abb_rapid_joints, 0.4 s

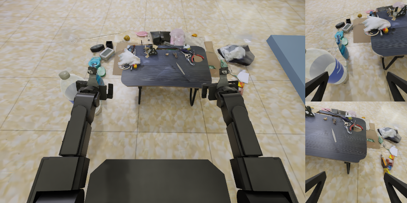R joints -5 9 1 -87 1 1 34, 606 -270 169, 85 -8 -53, 1 -98 17, 99. L joints 5 -9 0 87 -1 -1 -35, 605 275 167, 84 10 -53, 0 -99 -17, 99. Torso joints 240. Base. Camera 217 24 679, 50 0 -86, 0 -100 0
T_ROB_R: MoveAbsJ [-5.3,9.1,0.5,-86.8,0.9,1.0,34.3], vmax, fine, tool0;
T_ROB_R: g_MoveTo 99.1;
T_ROB_L: MoveAbsJ [5.3,-8.7,0.5,86.6,-1.1,-1.1,-34.7], vmax, fine, tool0;
T_ROB_L: g_MoveTo 99.4;
Set_torso [240.0];
Set_base [0.0,0.0,0.0];

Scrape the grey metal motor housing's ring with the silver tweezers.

Set_base [20.7,0.0,0.0];
